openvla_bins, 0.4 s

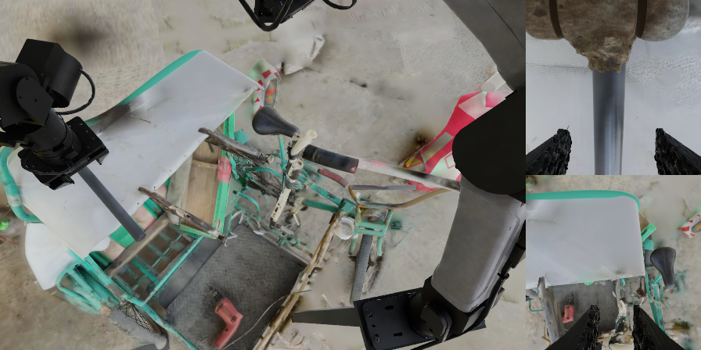R 5 -255 490, -45 3 89, 69 -63 36, 24. L -321 -12 560, -17 33 93, 70 -63 35, 55. Camera 564, 9 -42 -90

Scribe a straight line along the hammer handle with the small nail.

128 128 128 128 128 128 66 127 131 133 128 128 129 146
